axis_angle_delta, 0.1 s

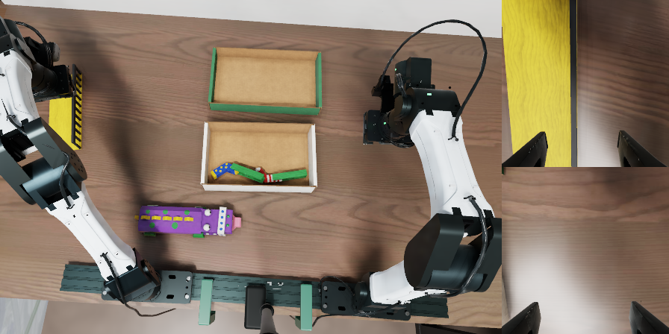R 362 -253 150, 22 -1 -98, 2 -100 1, 56. L 437 501 115, 26 2 -96, 22 -98 3, 46. Camera 10 23 925, 31 1 -95, 6 -100 1

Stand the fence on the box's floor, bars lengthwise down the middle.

right position: -0.1 0.1 0.3; rotation: 0.73 -0.65 0.18 1.4; gripper: 5.6
left position: 0.5 0.4 -1.9; rotation: 0.34 0.66 -0.67 1.7; gripper: 4.6
